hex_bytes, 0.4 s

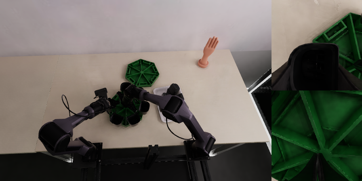R -77 970 451, -23 97 5, 70 20 -69, 0. L -181 903 428, -8 90 42, 98 -1 22, 60. Camera 1010, -1 86 50, 100 1 0

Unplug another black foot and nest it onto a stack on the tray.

800800800801800800FFF8018087FB8008008008A5
